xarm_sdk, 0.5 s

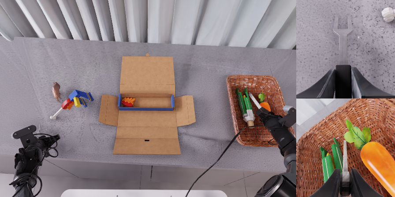R 377 -484 87, 89 2 -45, -25 -81 -53, 11. L 248 425 37, 49 32 -81, 52 -85 -2, 18. Camera -3 -10 854, 49 0 -87, 1 -100 0
right.set_servo_cartesian([376.7, -483.6, 87.4, -130.7, -45.7, -57.1])
right.set_gripper_position(96)
left.set_servo_cartesian([247.8, 424.6, 37.0, -178.4, -36.0, 30.5])
left.set_gripper_position(149)

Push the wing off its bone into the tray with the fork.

right.set_servo_cartesian([377.5, -483.0, 83.5, -131.0, -45.3, -56.3])
right.set_gripper_position(0)
left.set_servo_cartesian([258.9, 424.3, 23.0, -180.1, -37.9, 31.0])
left.set_gripper_position(0)
